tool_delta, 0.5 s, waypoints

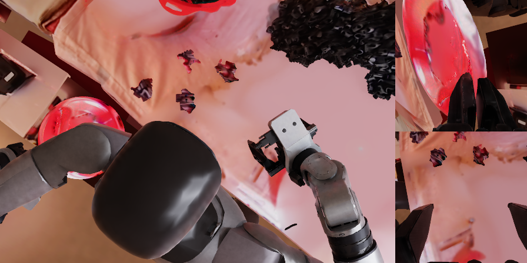R 127 936 172, -42 71 57, 82 3 57, 74. L -290 1055 148, 58 76 30, -64 65 -40, 2. Camera 1072, 0 98 18, 100 0 0

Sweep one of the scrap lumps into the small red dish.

R513492525509500489499 L505525523490507501498
